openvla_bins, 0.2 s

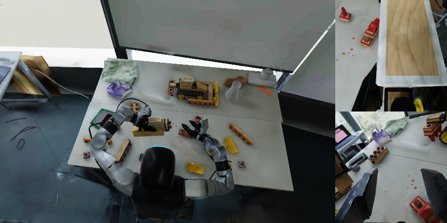R 103 63 1075, -64 -56 52, 74 -25 63, 50. L -65 80 1040, 84 40 36, -3 70 -71, 31. Camera 1107, 0 -51 -86

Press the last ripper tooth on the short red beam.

140 127 142 114 151 133 159 127 128 129 127 127 127 0
